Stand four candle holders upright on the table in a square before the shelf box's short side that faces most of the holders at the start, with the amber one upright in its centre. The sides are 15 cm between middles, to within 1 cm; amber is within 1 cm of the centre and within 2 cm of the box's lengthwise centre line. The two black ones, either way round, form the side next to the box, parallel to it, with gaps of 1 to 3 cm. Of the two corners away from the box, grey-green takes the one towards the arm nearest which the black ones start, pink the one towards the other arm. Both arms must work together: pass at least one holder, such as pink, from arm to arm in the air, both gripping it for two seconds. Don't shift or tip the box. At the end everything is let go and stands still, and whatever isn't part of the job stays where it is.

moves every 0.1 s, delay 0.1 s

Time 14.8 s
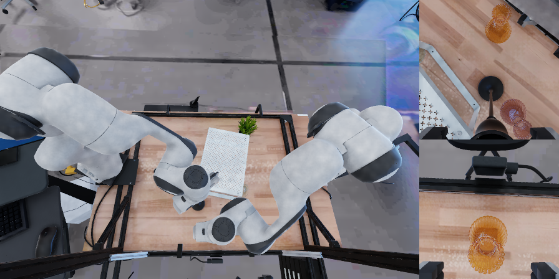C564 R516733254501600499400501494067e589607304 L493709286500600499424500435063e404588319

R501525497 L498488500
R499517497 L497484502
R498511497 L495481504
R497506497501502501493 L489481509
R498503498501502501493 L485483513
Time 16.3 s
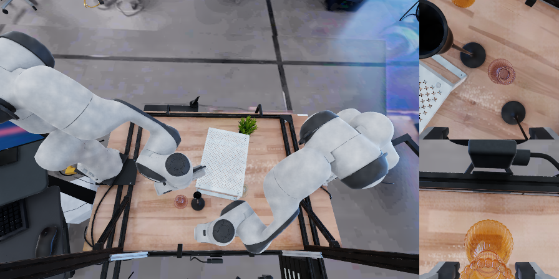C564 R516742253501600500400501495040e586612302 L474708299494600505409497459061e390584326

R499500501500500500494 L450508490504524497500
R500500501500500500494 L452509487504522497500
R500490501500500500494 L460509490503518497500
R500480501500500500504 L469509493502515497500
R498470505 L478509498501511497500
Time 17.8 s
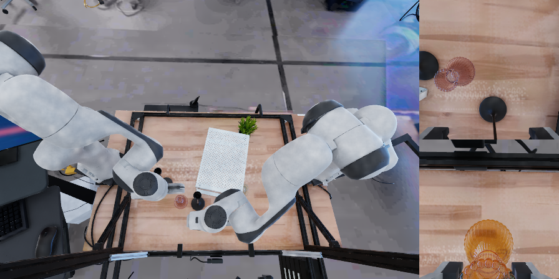C564 R509735264499600501400499498037e587609307 L454717293497599513400498492061e383583326

R503509502499497499490 L498504503
R501508502499497500490 L497504503
R500507502499497500490 L497503504
R499506501499497500490 L498502504
R498506501498497500490 L500501503
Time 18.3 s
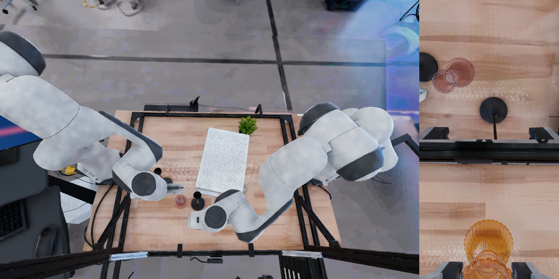C564 R510739265501600501400501497037e585611306 L453718293498599512400499494061e384583326

R498503500498497500490 L501500502
R498501500498497500490
R498499501
R498497501
R498497501
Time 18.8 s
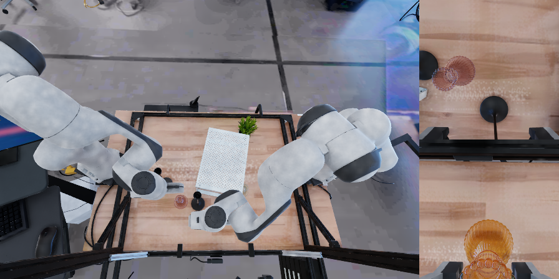C564 R510741265501600501400501497037e584612306 L454718294499599512400500494061e384583326

R499497501
R500497500
R501498498
R502498498
R502498498
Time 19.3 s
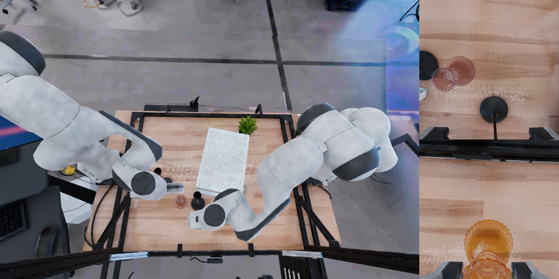C564 R509741265500600500400500494037e584612307 L454718293499599512400500494061e384583326

R502498499
R502498500
R501499500
hold
hold
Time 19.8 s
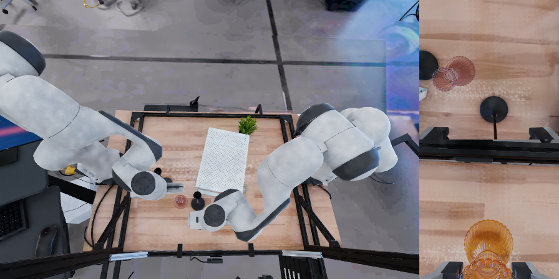C564 R509741265501600500400501494037e584612307 L454718293499599512400500493061e384583326

hold
hold
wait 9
R501499501501500500532
R501499501501500500532
R501499501501500500524
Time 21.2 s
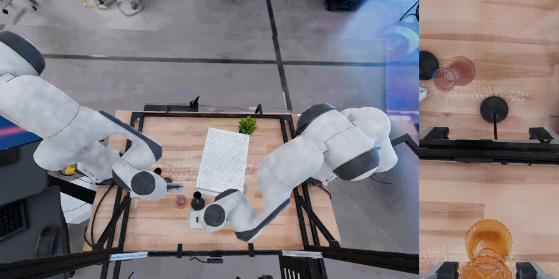C564 R509741265501600499400501495055e584612307 L454718293499599512400500494061e384583326

hold
R502492501
R502483501
R508471505502498500500
R514462508503496500500
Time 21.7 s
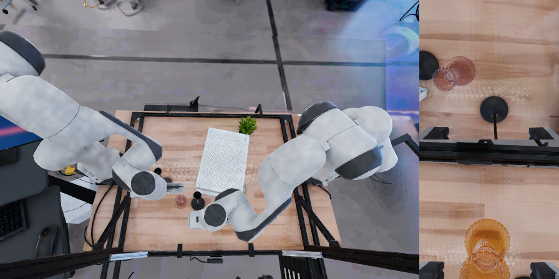C564 R509738265500600500400500494067e586610308 L454718293499599512400500494061e384583326

R525462514506491500500
R534464519509486500500
R532474518509486501500
R534480520511483502500
R535484522512481502500
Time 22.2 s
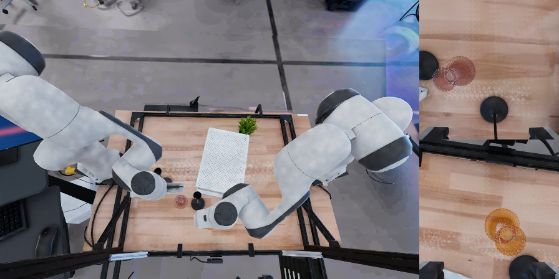C564 R517726269499600506402500483067e594599310 L454718293499599512400500494061e384583326

R536487523513478503500
R536487523513477504500
R534488522513476506500
R532488521512476507500
R531489519511476508500 L500495500
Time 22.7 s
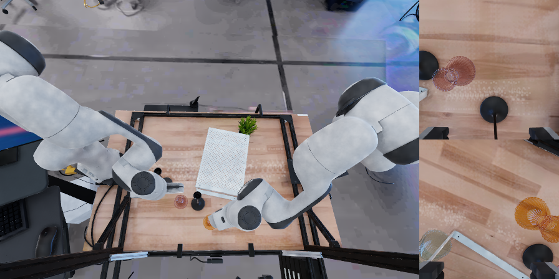C564 R529722277492598521410502457067e604592312 L454718293499599512400500494061e383583326

R530489518510476509500 L500491500
R529489516508477510500 L502487498
R529489515507478510500 L504484496
R529489515506478511500 L513480487502507501500
R529489514506478511500 L520477480503514501500
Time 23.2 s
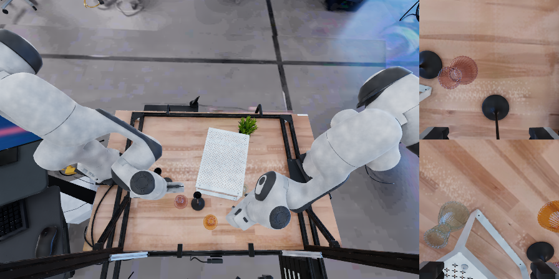C564 R540719285476592530428503431067e614586315 L455715293500599513400501494061e382583327

R530490514505478512487 L523480476504519501500
R530490514505478512487 L523484476504521501500
R530490514504478512500 L519495481504519502506
R530491515503478512507 L517504485504517502506
R530494516502478512500 L515515488504518503506
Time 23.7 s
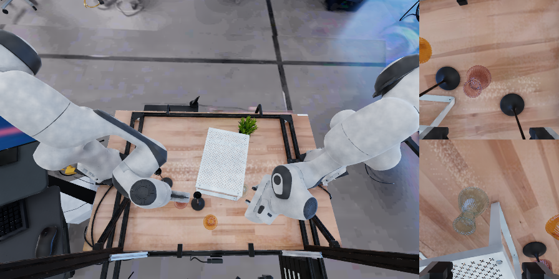C564 R551717292455584529452504412054e622581319 L462707287505599516401503514064e382583326

R530498518501478512500 L515523490505520502500
R524505518500480511500 L514531491505523502500
R518510517500483511500 L514537491504524501500
R504518514500486510500 L513541494503523500500
R495522509499488510500 L512540496502521500500
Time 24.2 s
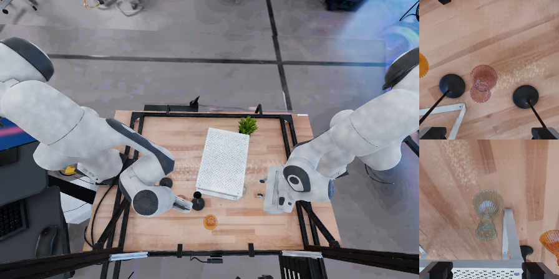C564 R562719300438577516478503403054e627579323 L466714286510597522408500538065e390584322

R489525505499489508500 L511537499501517500500
R487524502499492506500 L511529500500513501500
R486523500499495503500 L510525500500508501500
R484520497498497502500 L509521500499504501500
R483517495498498502500 L508518499
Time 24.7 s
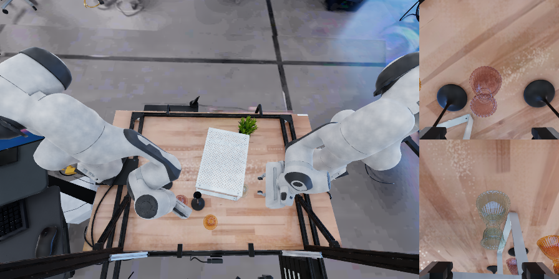C564 R562726303431572509489502401054e622581320 L467723286514596523416499555065e399587318

R483516494 L507517499
R484516495 L507516499
R484516495 L507516500
R484516495 L506517500
R486514494 L506515499
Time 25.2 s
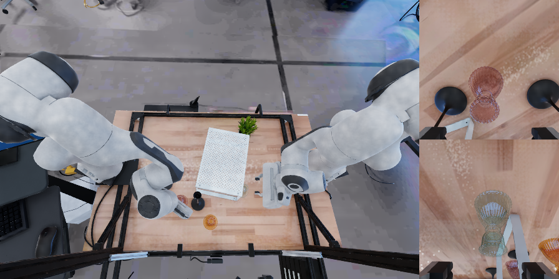C564 R560729304431571509490502401054e617584317 L468727286514596523417498556065e403588317

R487511494 L505513499
R489509494 L505510498
R489507494 L505508498
R490506494498499502500 L505507499
R490506494498499502500 L505507499
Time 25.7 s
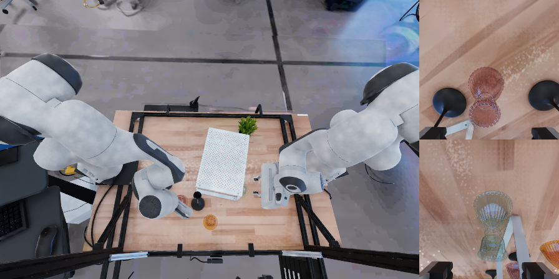C564 R559731304431571509490502401054e615585315 L469728287513596523417498556065e405589316

R492506496 L504507499
R494505498 L502506499
R497503500 L501503498
L500501498
L499499498
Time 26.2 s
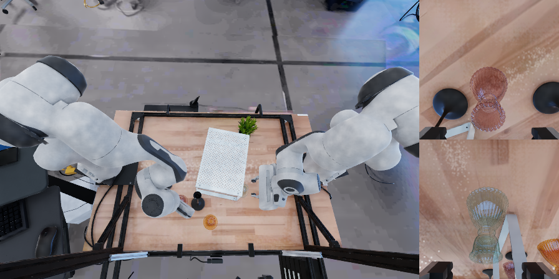C564 R557733302430571507490501400054e612586313 L470731287513597521417499555065e407590316

R501498500 L499498499
R501498500 L499498499
R501498500 L499498500
R501498500 L499498501
R501498500 L499498501
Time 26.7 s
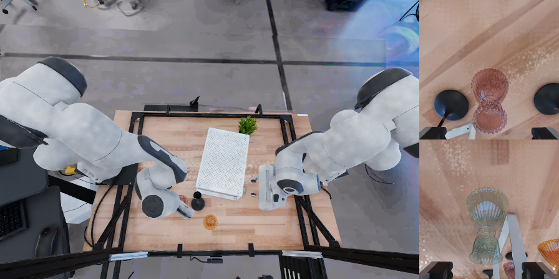C564 R556733302430571507490501400054e612587313 L470731286513597521417499555065e408590315

R501498500 L499498501
R501498500 L499498501
R501498500 L499498501
R501498500 L499498501
R501498501 L499498501
R501498501 L499498501
R501498501 L499499501
R501498501 L498499501
L498500501
L498500502
L498500501
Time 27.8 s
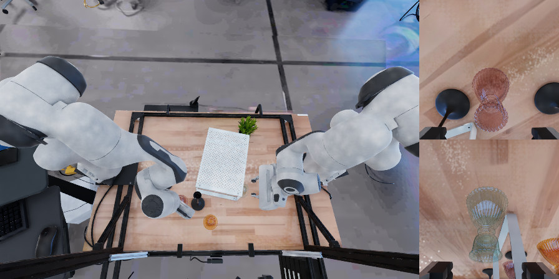C564 R557732302430571507490500400054e613586314 L470730286514597521417500555065e407590315

hold
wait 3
L501507502
L501515503500501500500
L503523504
L504531504
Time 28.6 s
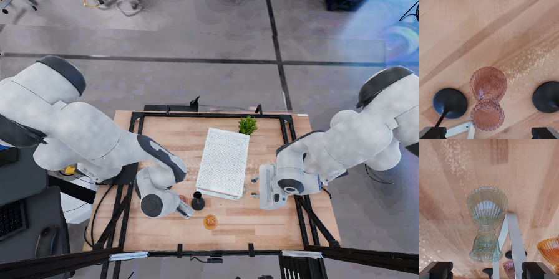C564 R557732302429571507490500400054e613586314 L470731287514596522417499556065e408590315

L505533501
L506532499
L508527496
L509522495
L509517494498500499495
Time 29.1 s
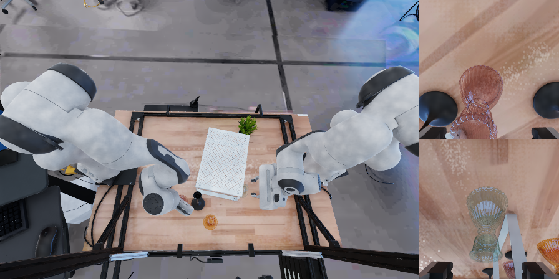C564 R557732302429571507491501400054e613586314 L469738290513596523417498556065e413593313

L509513494498500499495
L508511494498500500489
L507510494
L506510494498500500491
L506510494498500500493
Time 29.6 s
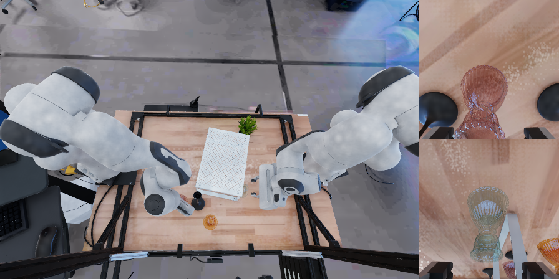C564 R557732302429571507491501400054e613586314 L470740290514596523417498556051e415594312

L505510495498500500493
L504508497
L502505499499500500487
L501501499500500500490
L500499500500500500493
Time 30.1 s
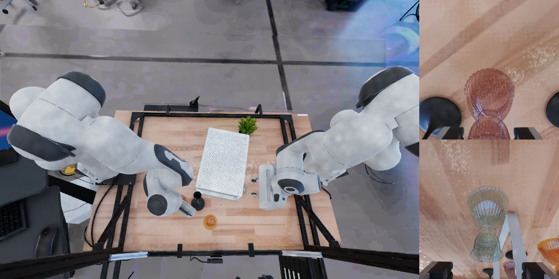C564 R557732302429571507491501400054e613586314 L471742289514597522417499556038e418596311

L499499500500500500494
L499490500500500500494
L499480499500500500504
L504466491
L507452483
L514444471501501500490
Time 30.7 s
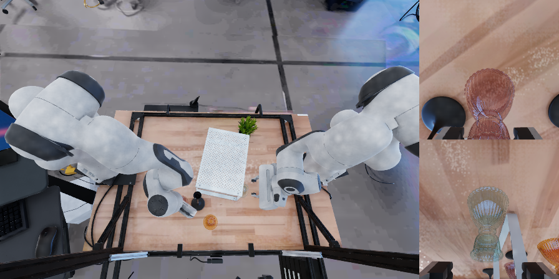C564 R557732302429571507491501400054e613586314 L472740287514597520416500555038e417596311

L519441462
L520448461502502500490
L519457463503502501490
L518466466503502502490
L519470468503501503490
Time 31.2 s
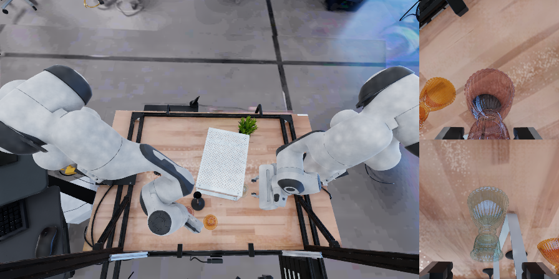C564 R557732302429571507491501400054e613586314 L481724272516597520417503555038e410592312

L521472469502501503490
L523473469502501504490
L527474471502501504490
L530474472502502504490
L532474474502502504490
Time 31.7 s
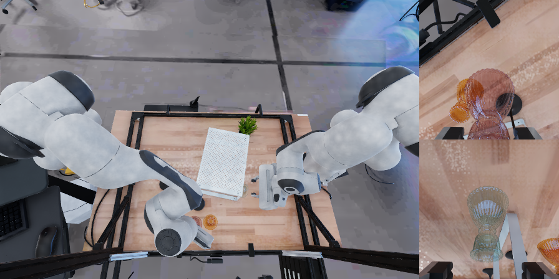C564 R557732302429571507491501400054e613586314 L490715260517596521417503555038e411593309

L534474477502501504490
L535473480501501505490
L536473481501501505490
L539477483501502505490
L542480485501502505490
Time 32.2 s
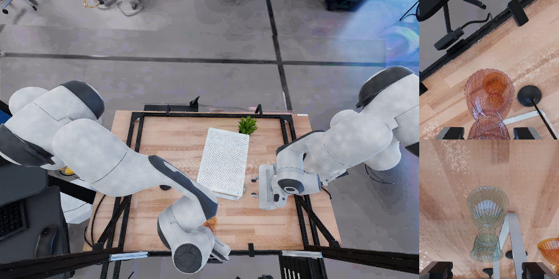C564 R557732302429570507491501400054e613586314 L505706253518596521417503555038e416597306

L535486488501501505490
L532496491500501505490
L528505492500501505490
L522519494500501505490
L518530496500501505490
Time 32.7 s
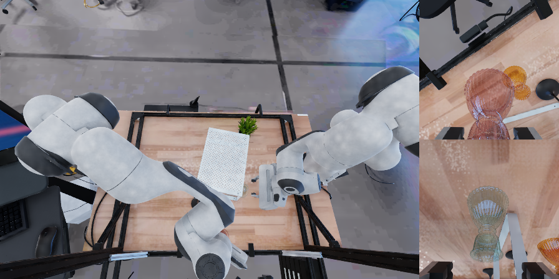C564 R557732302429570507490501400054e613586314 L517705249518596522417503555038e424603303

L512526498500502505490
L508530498500502503490
L506531498499502502490
L505535499
L505537499
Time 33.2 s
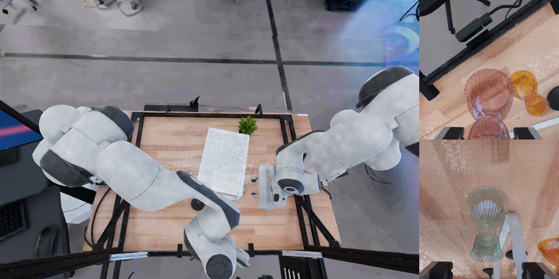C564 R557732302429570507490501400054e613586314 L520720248514596522416499555038e431611299

L505535498
L506529498
L506522497
L506513497
L507507496
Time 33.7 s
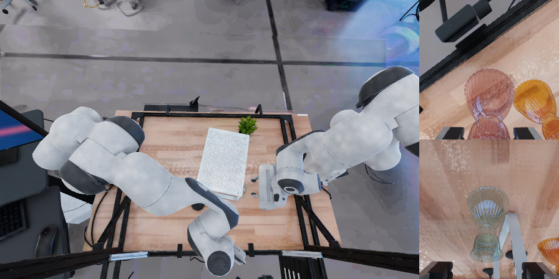C564 R557732302429571507490501400054e613586314 L521735248513597522417498556038e436619297

L507503496
L508501496
L507501497
L507501497
L507501497
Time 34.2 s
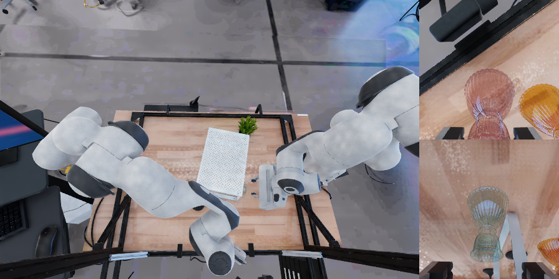C564 R557732302430571507490501400054e613586314 L522740248513597522417499556038e438623296

L507501497
L506498497
L505495498
L504493498
L503493498
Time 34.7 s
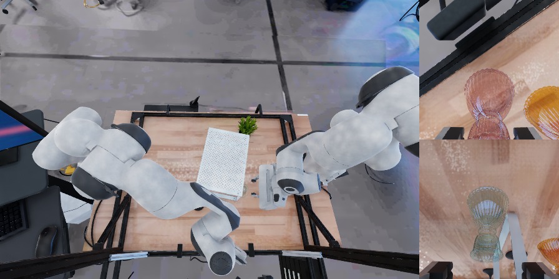C564 R557732302429571507490501400054e613586314 L523743248513597522417499556038e440625295

L503493499
L503493499
L503493499
L502494499
L500495500
L499497501
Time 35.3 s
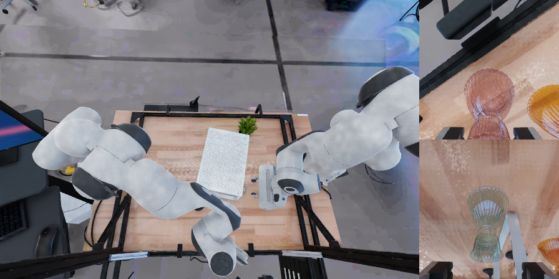C564 R557732302430571507490501400054e613586314 L524742247514597521417500556038e440625295

L498497501
L498498501
L498498501
L498498501
L498498501
L498498501
L498498502
L497499502
L497499502
L497500502
L497500501
